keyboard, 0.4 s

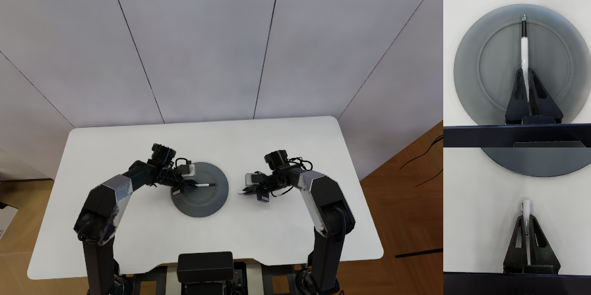R 90 876 300, -71 71 -3, -3 1 100, 9. L -105 850 317, 71 71 3, 4 0 -100, 8. Camera 888, 0 87 49, 100 0 0

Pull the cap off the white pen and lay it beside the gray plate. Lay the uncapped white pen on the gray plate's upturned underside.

R> z19 L> z20
